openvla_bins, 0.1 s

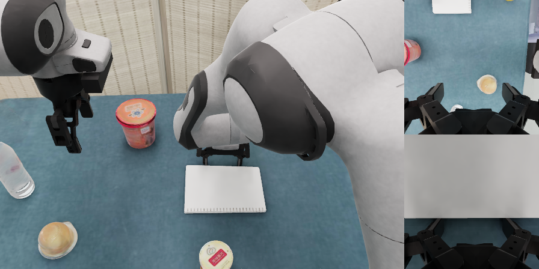R 58 82 957, 0 68 73, -100 -2 2, 85. L -227 -6 622, 0 68 73, 0 73 -68, 85. Camera 767, 0 -68 -73

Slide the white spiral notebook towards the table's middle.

127 130 127 128 128 128 255 128 128 128 128 128 128 255
